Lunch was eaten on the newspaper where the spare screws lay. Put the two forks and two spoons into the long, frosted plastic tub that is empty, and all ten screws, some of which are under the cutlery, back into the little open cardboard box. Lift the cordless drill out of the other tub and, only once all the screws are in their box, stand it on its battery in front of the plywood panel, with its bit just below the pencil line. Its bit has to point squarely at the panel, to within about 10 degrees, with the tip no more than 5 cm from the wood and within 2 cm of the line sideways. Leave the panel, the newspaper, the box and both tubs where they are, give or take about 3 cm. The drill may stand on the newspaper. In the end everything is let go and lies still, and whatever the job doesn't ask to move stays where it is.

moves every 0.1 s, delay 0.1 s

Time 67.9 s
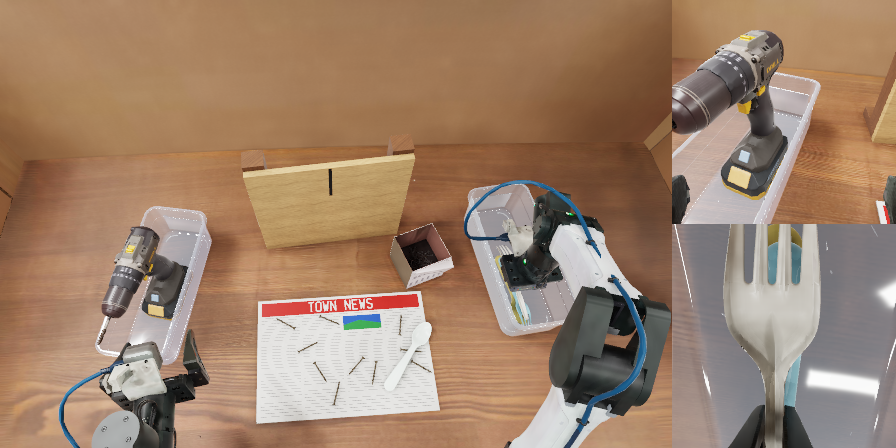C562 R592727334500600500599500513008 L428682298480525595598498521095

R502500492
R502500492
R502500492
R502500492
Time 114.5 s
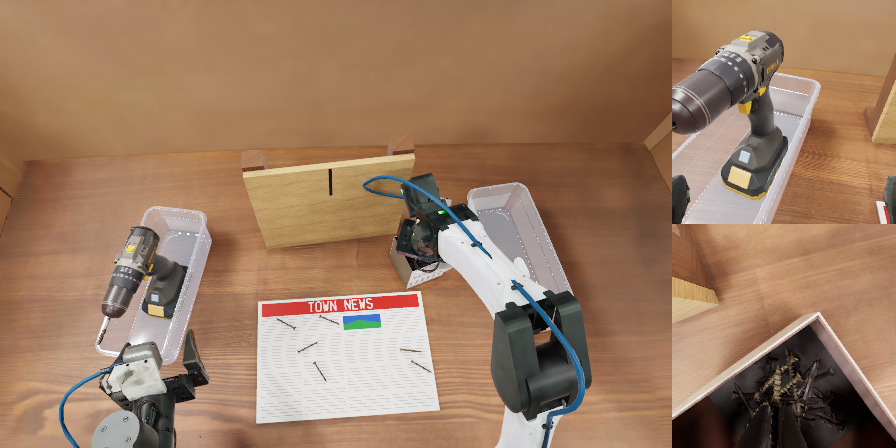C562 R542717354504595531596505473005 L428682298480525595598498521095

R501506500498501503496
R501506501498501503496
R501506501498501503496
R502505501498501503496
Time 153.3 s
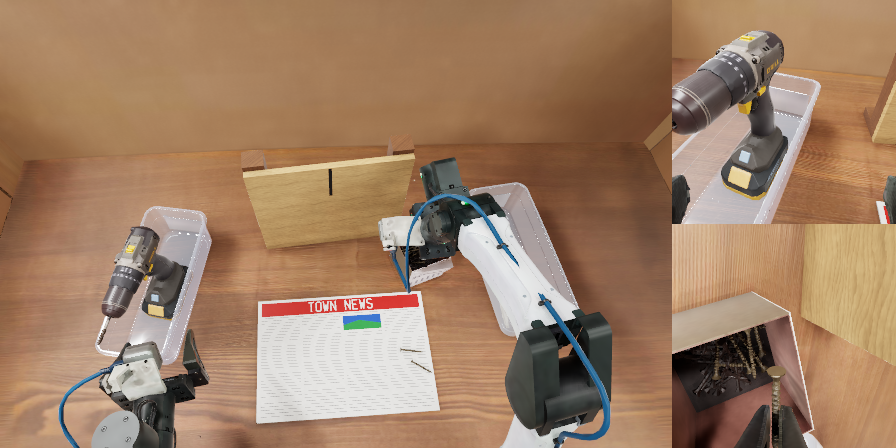C562 R542707354488594530484468593005 L428682298480525595598498521095

R498534505495494500496
R497523508499497502496
R498517506500498502496
R499518502
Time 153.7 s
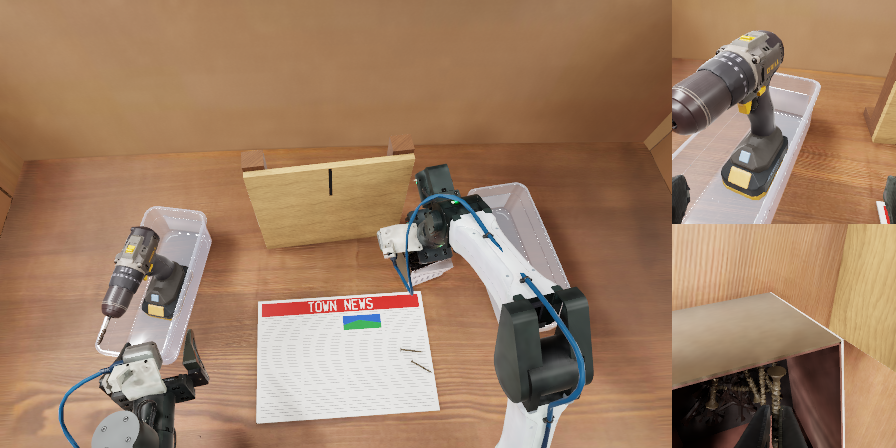C562 R541716356488595527480471593005 L428682298480525595598498521095

R500516499
R500513497498499502496
R500509497
R500508497
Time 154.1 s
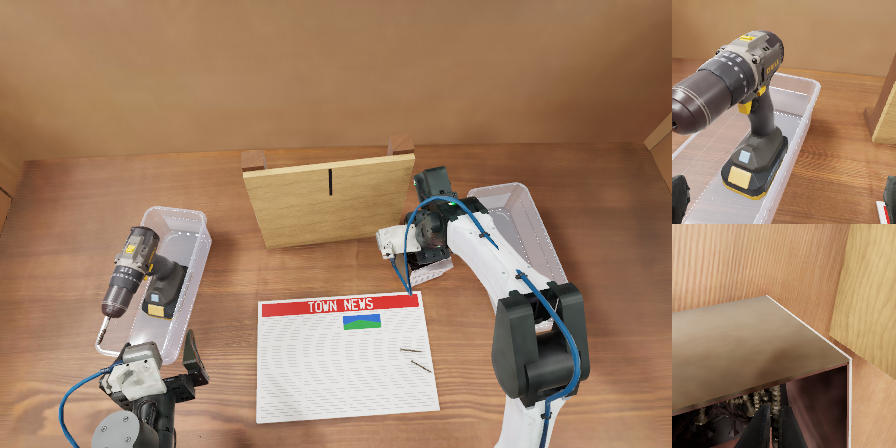C562 R541718357488596527479471593005 L428682298480525595598498521095

R500506498
R500505498
R501505498
R501505499
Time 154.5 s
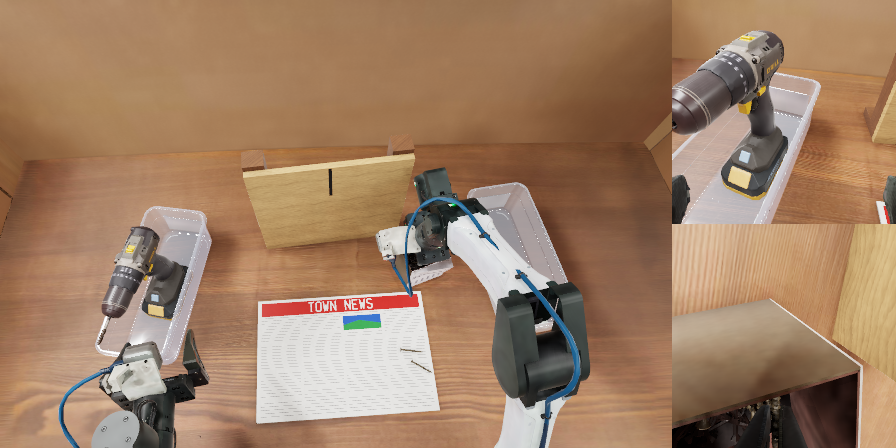C562 R541719356487596527479471593005 L428682298480525595598498521095

R501503499
R500502499
hold
hold
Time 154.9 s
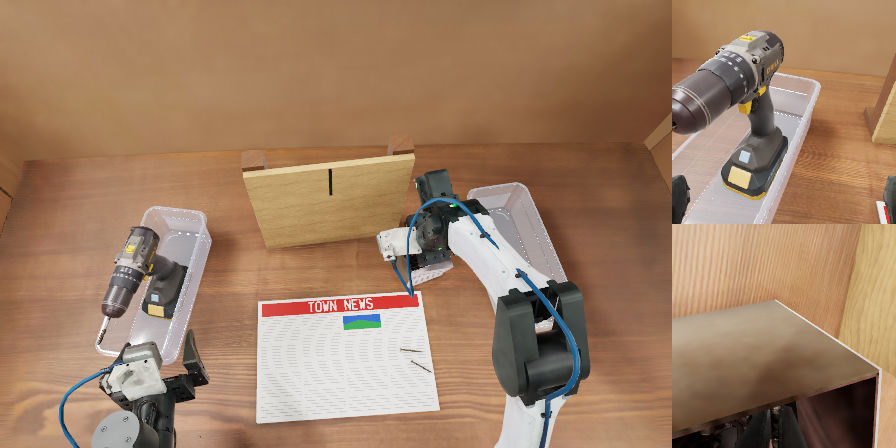C562 R541720356486596526479472594005 L428682298480525595598498521095

hold
R500500501500501500514
R500499501500501500510
R500476503506500501506
R499452506512500502500
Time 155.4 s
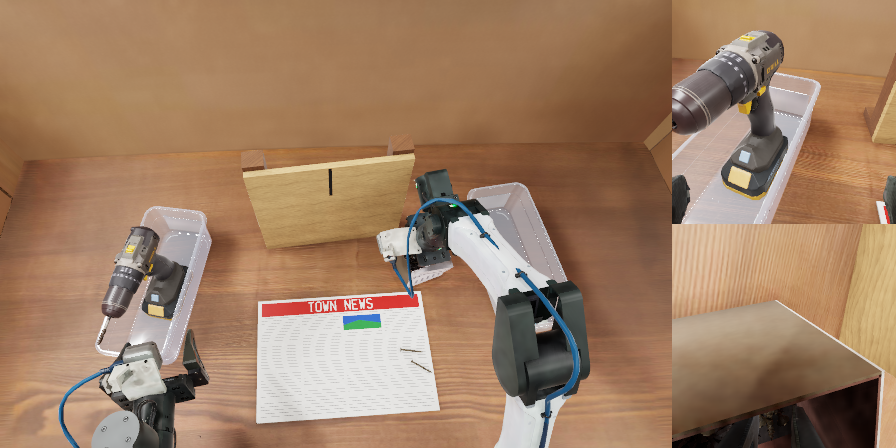C562 R541720356486596526479472594015 L428682298480525595598498521095

R498436504515501503500
R497424501518503504500
R494436483512508506500
R490454465505513507500
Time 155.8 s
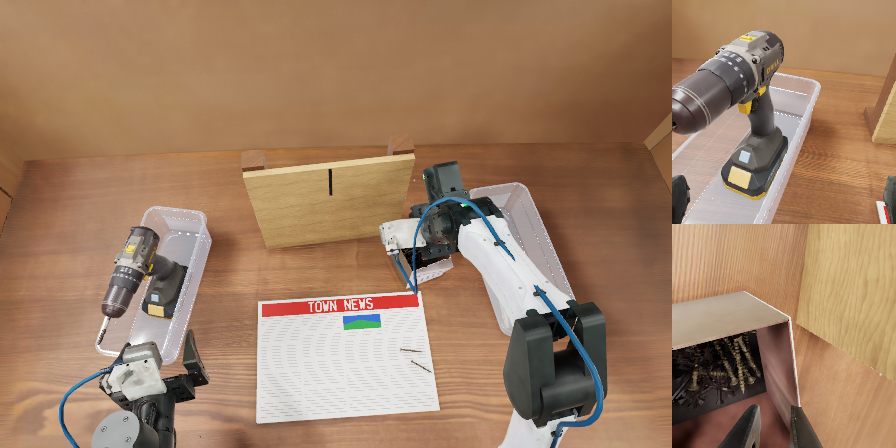C562 R541703356484591539482459589015 L428682298480525595598498521095

R488478446496519509500
R484491433491523510500
R489505423487529509506
R493513420485533507506
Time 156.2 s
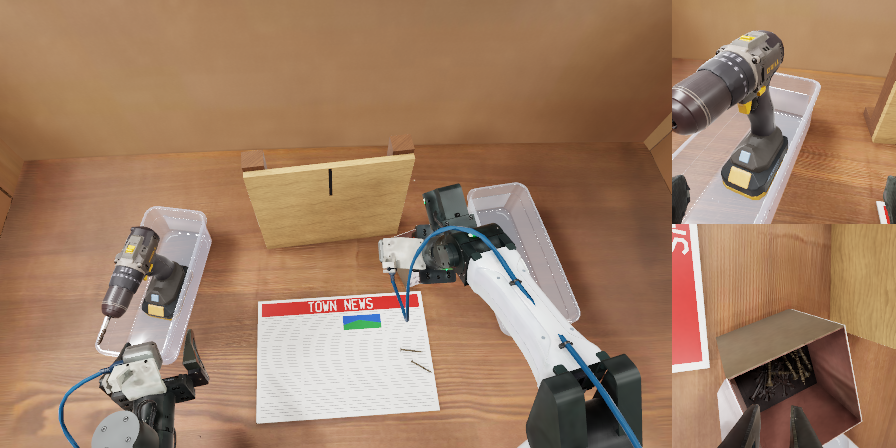C562 R537702335482593532502468595017 L428682298480525595598498521095

R500522420484535504507
R505528423483536501500
R510531432484533497505
R512533440484530494500
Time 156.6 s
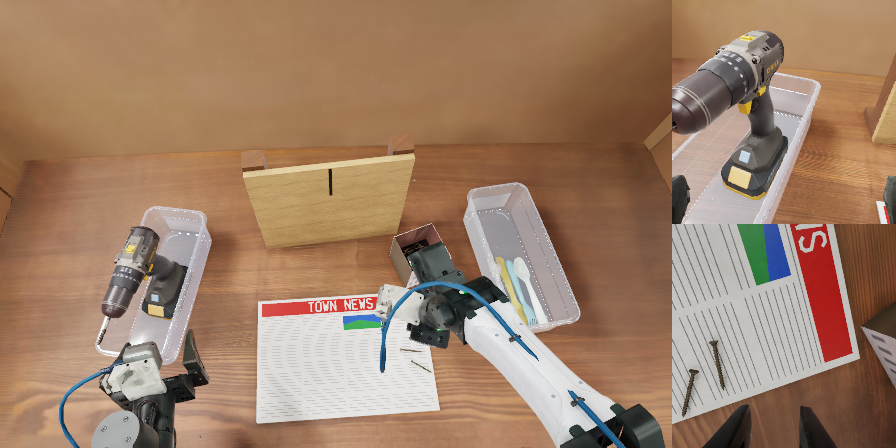C562 R538714307489598514531490594025 L428682298480525595598498521095

R512530457486523492500
R511528469487517491500
R507517485493510493500
R505508492497505494500
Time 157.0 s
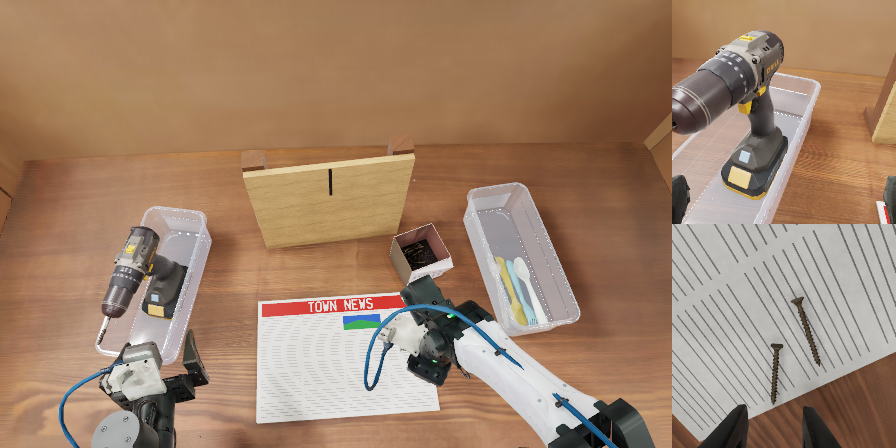C562 R541725295498600498549503587026 L428682298480525595598498521095

R502499498501502497500
R501497500502501497500
R501497500502501497500
R501497500502500497500
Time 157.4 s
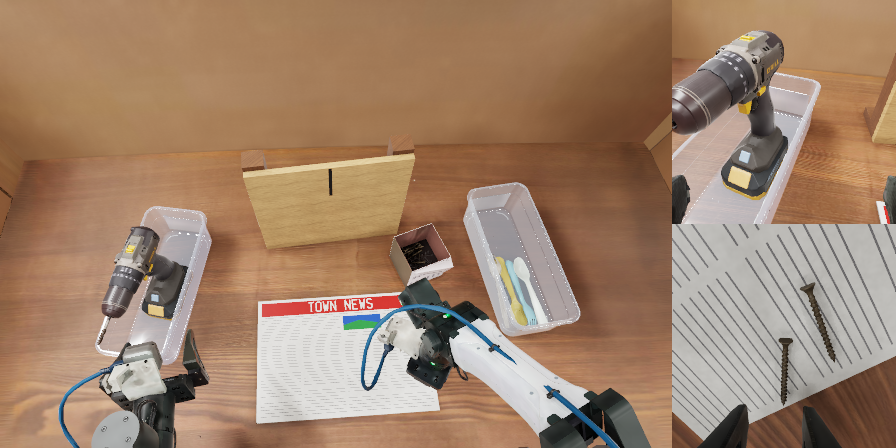C562 R541725294499600498550503586026 L428682298480525595598498521095

R501497501
R501497501
R500497501
R500498501
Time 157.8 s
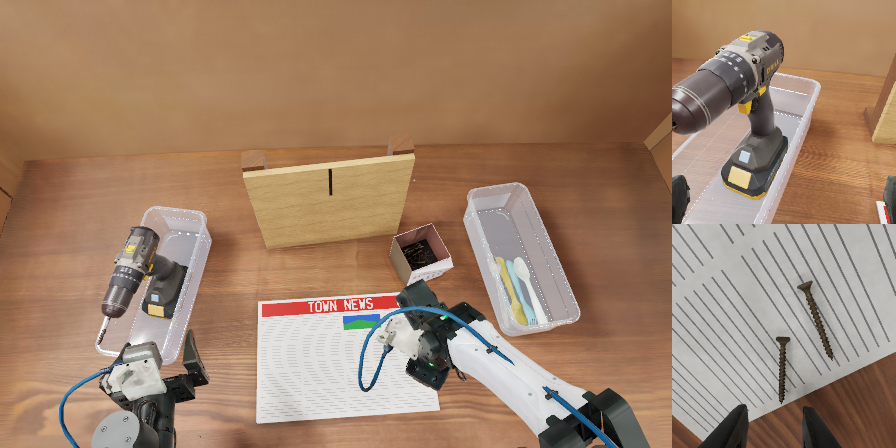C562 R542725294501600499550501586026 L428682298480525595598498521095

R499498501
R499498500
hold
hold
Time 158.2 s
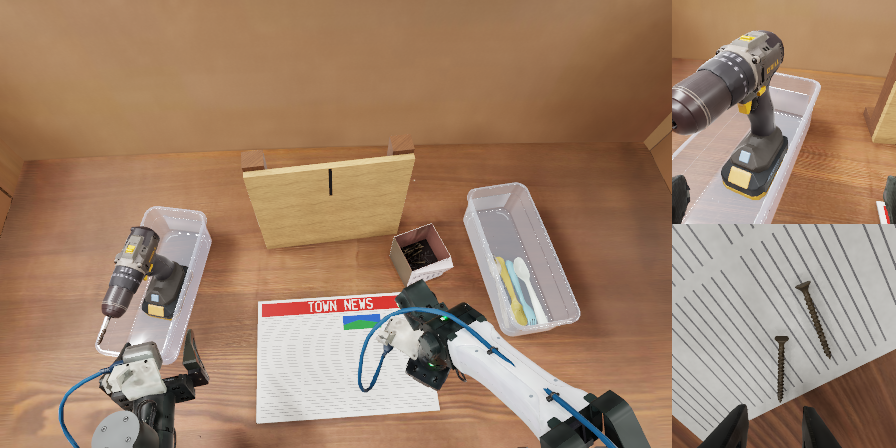C562 R542724294501600500550500586026 L428682298480525595598498521095

hold
hold
R504513496
R508526492
R509527491
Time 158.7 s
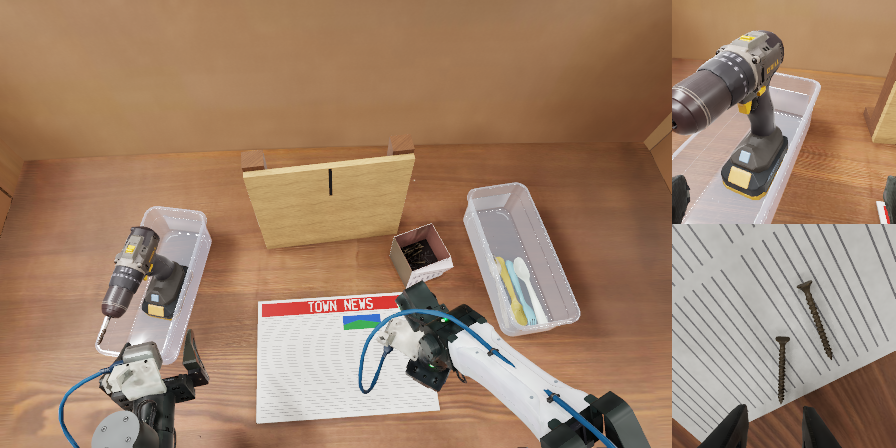C562 R542727294501600501550499586026 L428682298480525595598498521095

R506520493
R503515498
R503516499
R504517498497500500500
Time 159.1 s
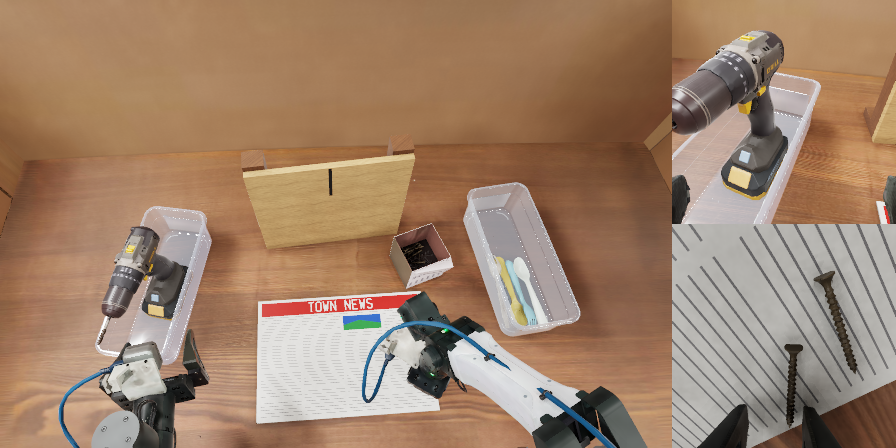C562 R543732293500600501550499586026 L428682298480525595598498521095

R504517497497500500500
R504514497497500499474
R505514496497500499474
R508512500499500497492
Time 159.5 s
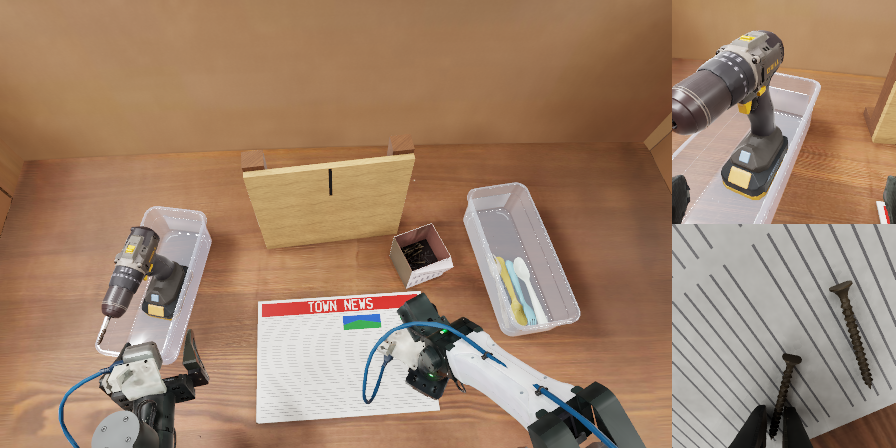C562 R542732292498600500550501587005 L428682298480525595598498521095

R508512498498500497500
R508512498498500497500
R508512499498500497500
R508512499498500497496
R508512498498500497496
R508512499498500497496
R508512498498500497496
R508512499498500497496
R508512498498500497496
R508512498498500497496
R508512499498500497496
R500477518514499504496
R491441538530498512496
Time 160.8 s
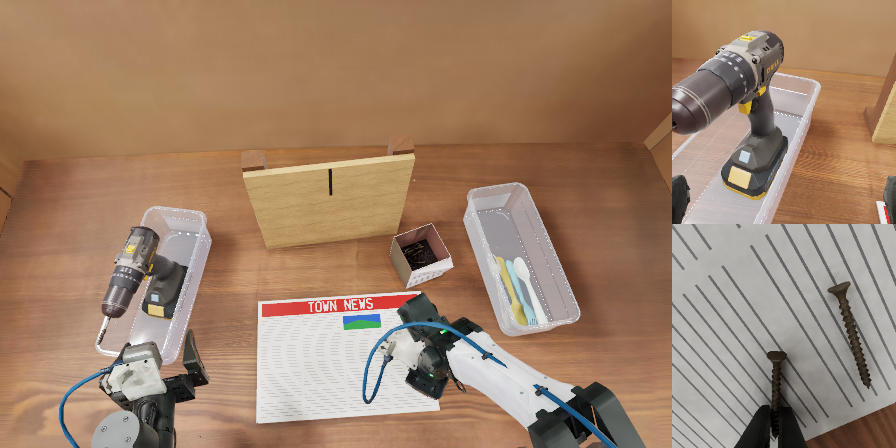C562 R542732292498600502550500587005 L428682298480525595598498521095

R488414555537492514496
R488406562536487511496
R493416567528481501496
R497424568523476494496
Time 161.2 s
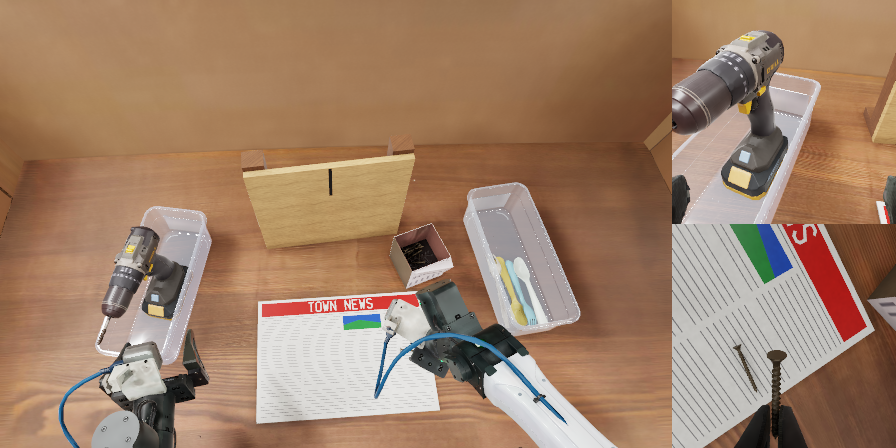C562 R537704310481590539544472585005 L428682298480525595598498521095

R501441573518472488496
R503456576514470484496
R505482576508468482496
R507499575504468482496
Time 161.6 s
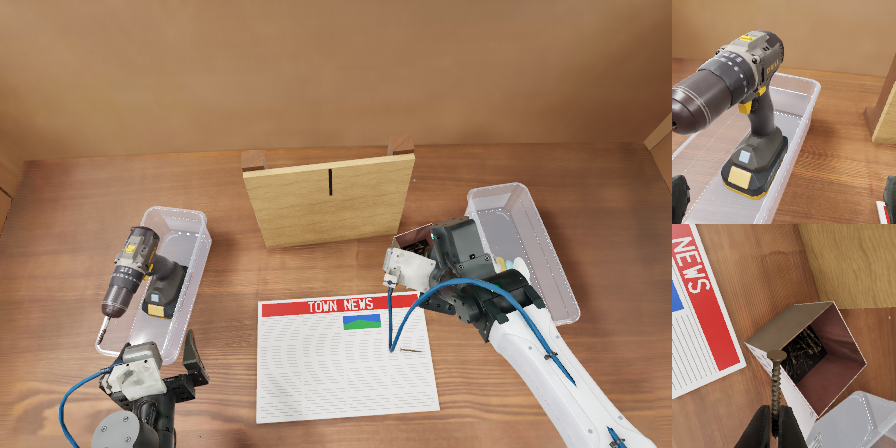C562 R538687335482586548517454587005 L428682298480525595598498521095

R509530566496471484496
R509552557491473486496
R507567537486480490496
R505571521485485493496
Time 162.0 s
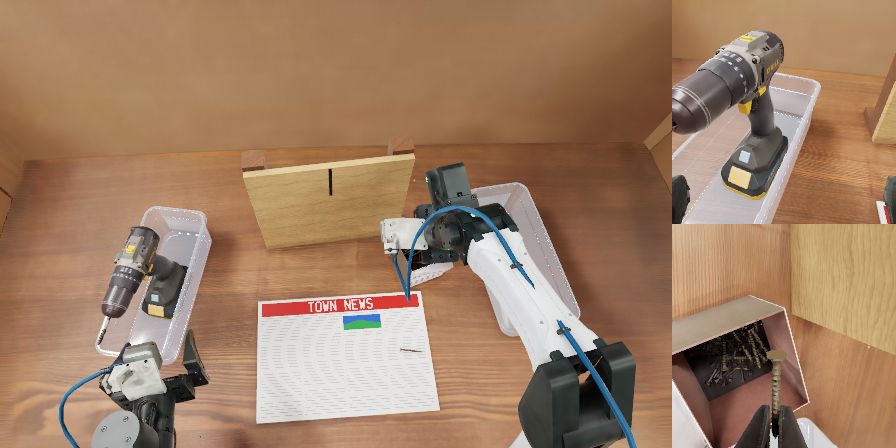C562 R540702353487593534488464592005 L428682298480525595598498521095

R502552512491491497496
R501534511497494500496
R501519513501497502496
R502520509500498502496
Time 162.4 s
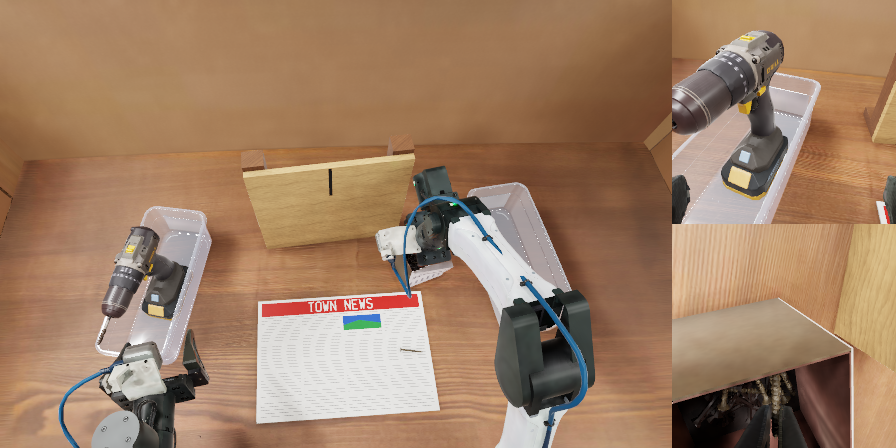C562 R540715355488595528480470593005 L428682298480525595598498521095

R503521504497499502496
R504519501496499502496
R504516500497499502496
R504514500497499502496
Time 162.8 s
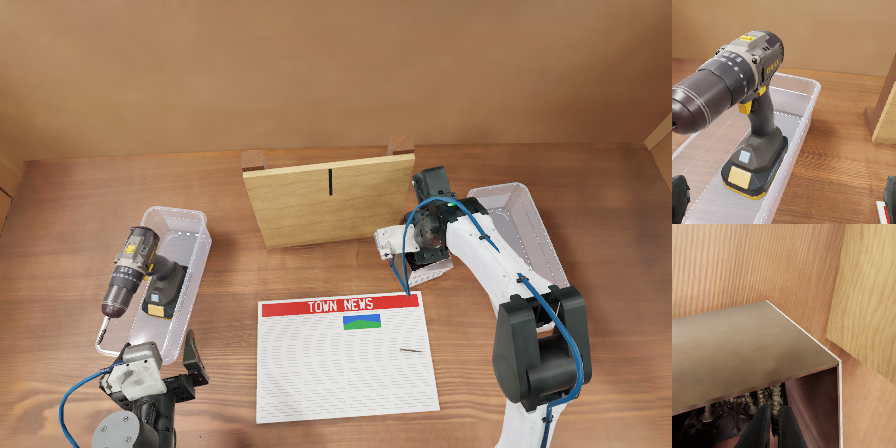C562 R540716356488595528480470593005 L428682298480525595598498521095

R504514500497499502496
R504514500497500502496
R503512500
R501508499
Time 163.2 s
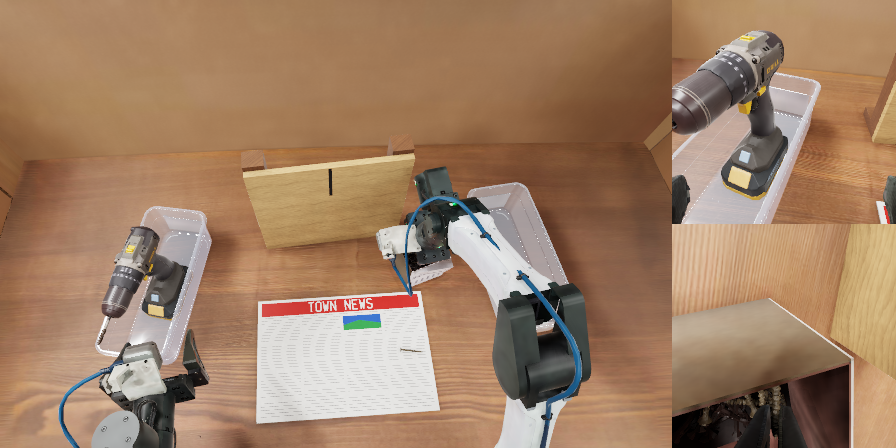C562 R541719356487596526480472594005 L428682298480525595598498521095

R499503499
hold
hold
hold
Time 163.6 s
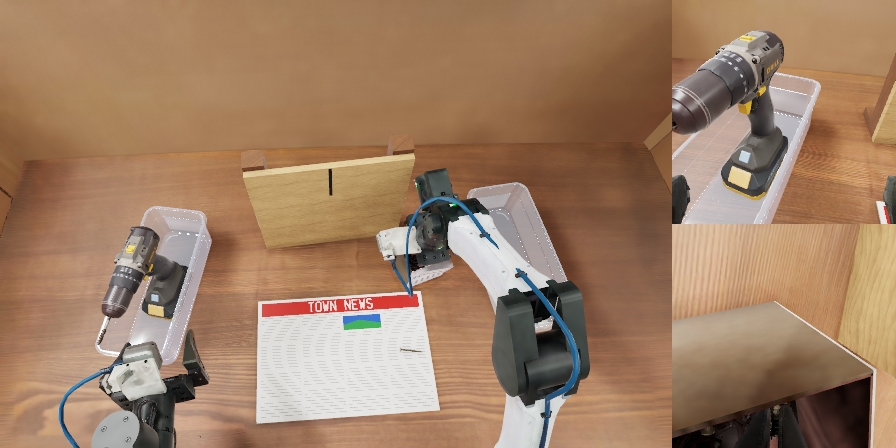C562 R541720356486596525480472594005 L428682298480525595598498521095

hold
R501500500500500500514
R501500500500500500510
R500476503506500501506
R499453506512500502500
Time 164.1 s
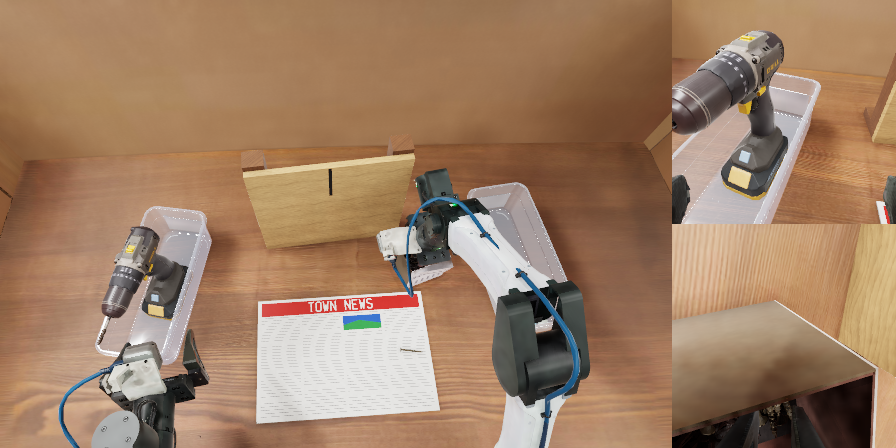C562 R541720356486596525480472594015 L428682298480525595598498521095

R498437503515500503500
R496424501518501504500
R490435481512504505500
R484453460505507505500
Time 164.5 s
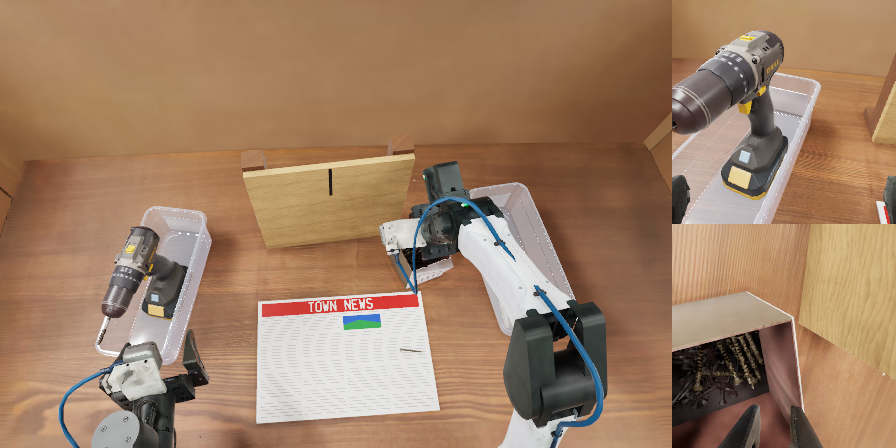C562 R541703356483591538482459590015 L428682298480525595598498521095

R479480438496511505506
R476496426491513504506
R484514420486516501511
R491525419484519499508
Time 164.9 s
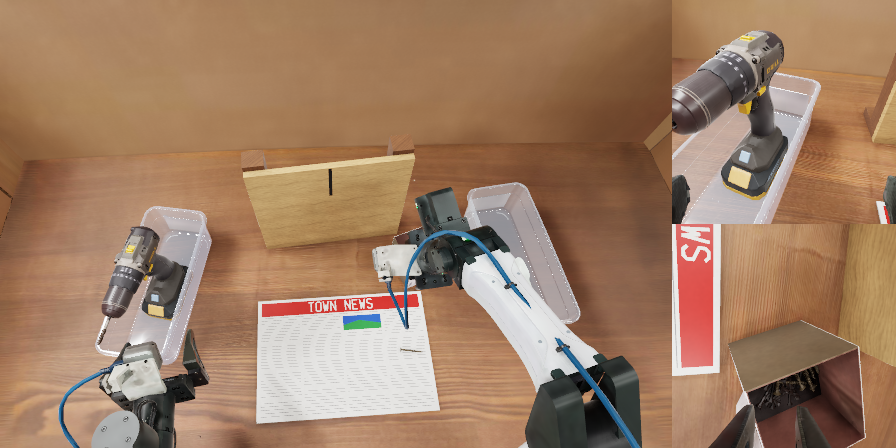C562 R534704332483594529490469595024 L428682298480525595598498521095

R500535425482519495510
R505540431481518491507
R508539450483514489500
R508537464485511488500
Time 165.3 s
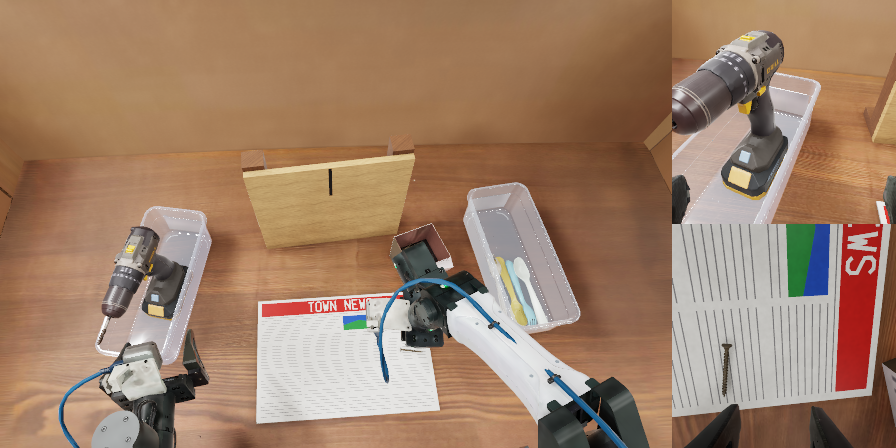C562 R535718307493600507503494600034 L428682298480525595598498521095

R506524482490507491500
R504511491496504494500
R501499499501502497500
R501496499502501497500
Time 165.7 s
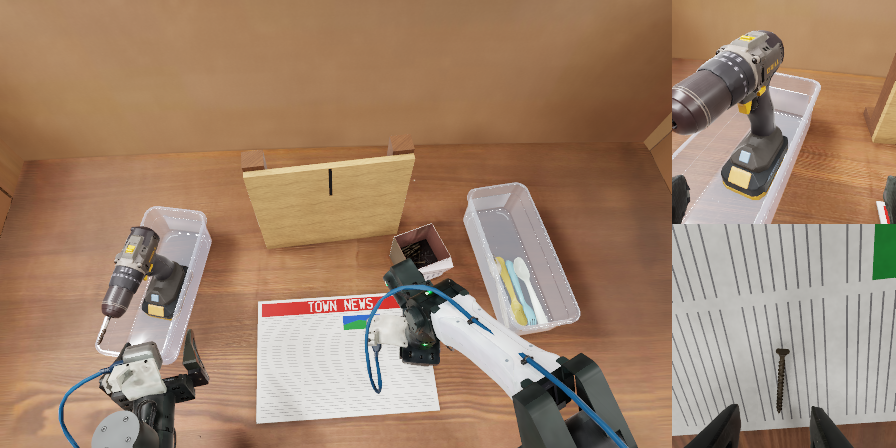C562 R536725303499600498509502600034 L428682298480525595598498521095

R501496499502501498500
R501496499
R500496499
R500496500
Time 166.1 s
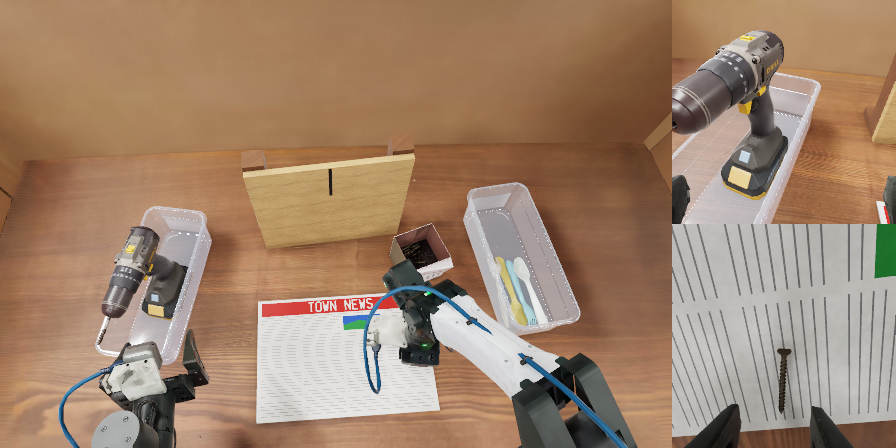C562 R536725303500600498509502600034 L428682298480525595598498521095

R500496501
R500497501
hold
hold
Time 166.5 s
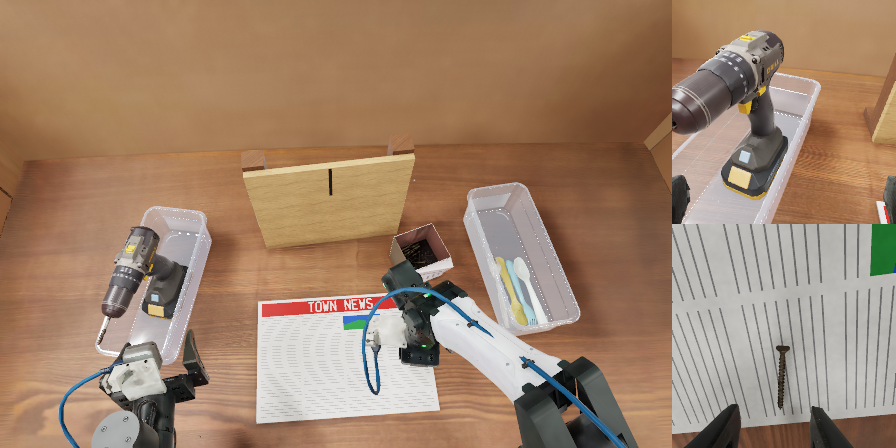C562 R536724303500600499510501600034 L428682298480525595598498521095

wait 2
R504513496499501500500
R508526493499502500500
R508527495
R505521498
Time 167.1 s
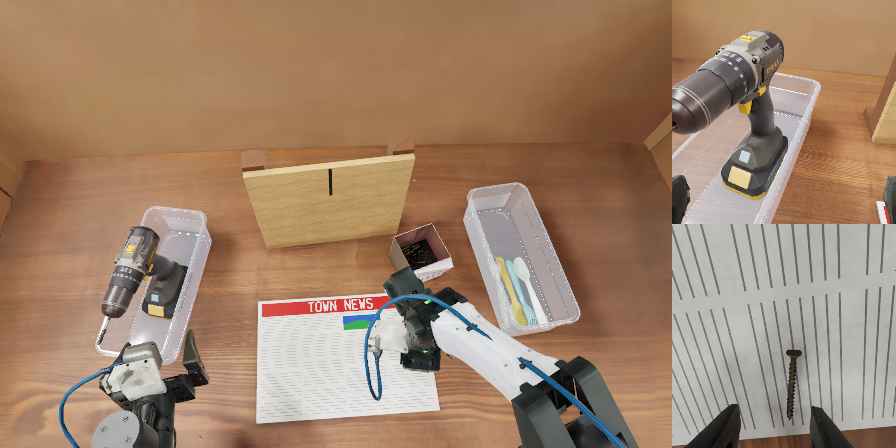C562 R538729301500600499510501600034 L428682298480525595598498521095

R503517501
R503517500
R504517500
R504518500
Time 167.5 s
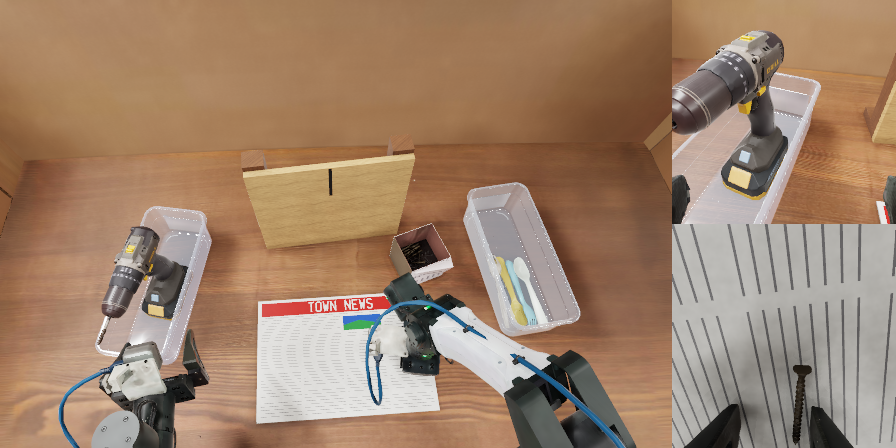C562 R538732301500600500510500600034 L428682298480525595598498521095

R504515500498501499466
R504514500498501499466
R505514504500502498489
R505513504
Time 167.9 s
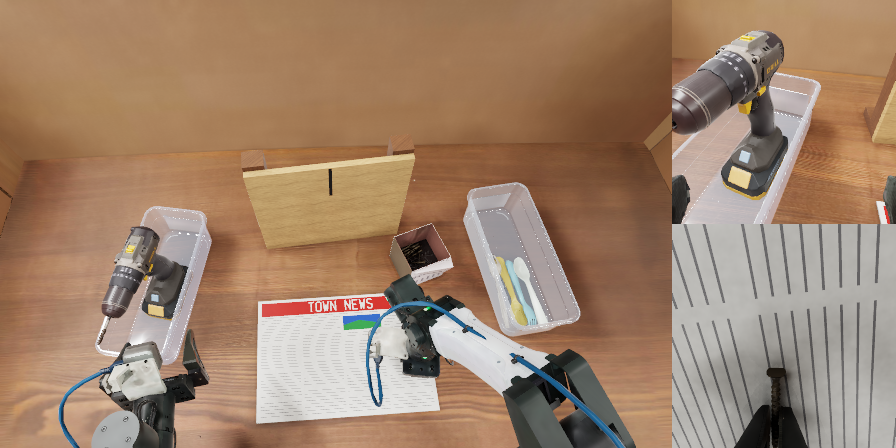C562 R537732300499600498510502600005 L428682298480525595598498521095

R504513503
R504513503
R504513503
R505513504
R505513504
R504513503
R504513503
R505513503
R505513504
R504513503
R498485520510500503496
R492457537521498509496
R490434557527491510496
R490422574529484510496
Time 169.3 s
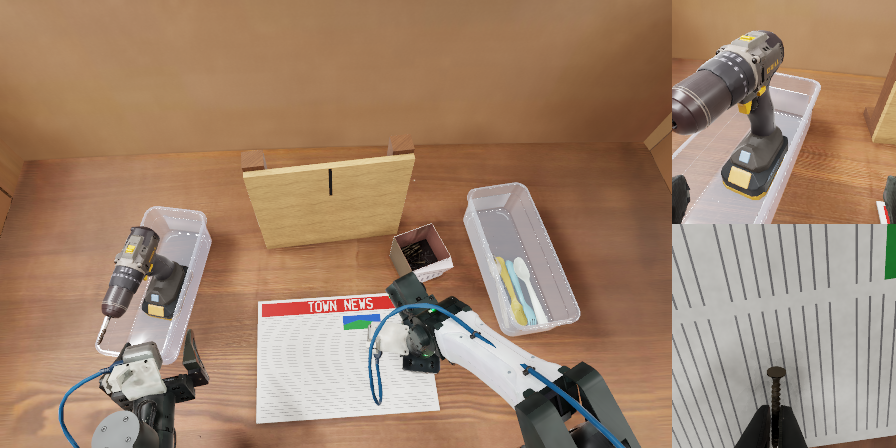C562 R535723307493599514509487599005 L428682298480525595598498521095

R496428586525477503496
R503436586521472498496
R509453585517468493496
R514468582514467490496
